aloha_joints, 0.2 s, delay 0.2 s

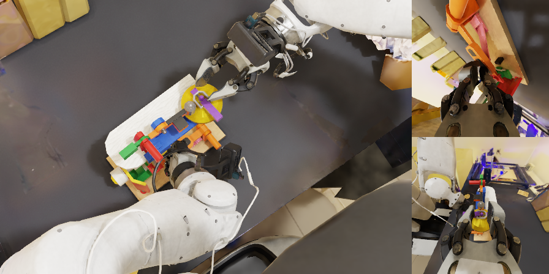R joints 21 -40 -40 -81 -40 -54 -45, 438 -110 290, -6 98 -20, 100 8 6, 29. L joints -13 -97 48 -94 49 11 -60, 442 -19 71, 72 -6 -69, -56 55 -63, 0. Camera 208 46 1001, 22 -15 -96, -56 -83 0
[-0.229, -1.697, 0.835, -1.648, 0.856, 0.193, -1.053, 0.00, 0.371, -0.705, -0.696, -1.413, -0.699, -0.937, -0.783, 0.24]

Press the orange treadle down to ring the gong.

[-0.274, -1.674, 0.807, -1.702, 0.831, 0.175, -1.060, 0.00, 0.371, -0.705, -0.696, -1.413, -0.699, -0.937, -0.783, 0.23]
